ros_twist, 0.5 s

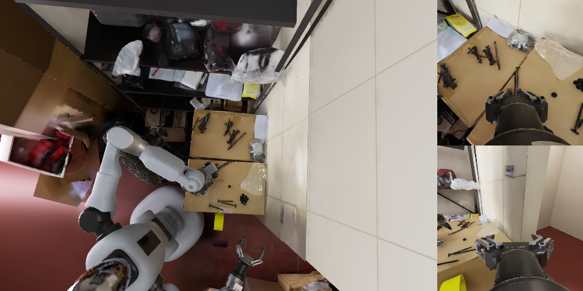R 420 -342 179, 92 27 -29, 28 -96 0, 102. L 527 56 82, 45 -7 -89, -15 -99 1, 11. Camera 497 26 1415, 8 9 -99, 75 -66 0

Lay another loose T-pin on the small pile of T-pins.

right_twist: {linear: {x: 0.000, y: 0.000, z: 0.000}, angular: {x: 0.00, y: 0.00, z: 0.00}}
right_gripper: {position: 0.102}
left_twist: {linear: {x: -0.015, y: -0.006, z: -0.012}, angular: {x: 0.00, y: 0.00, z: -0.05}}
left_gripper: {position: 0.010}
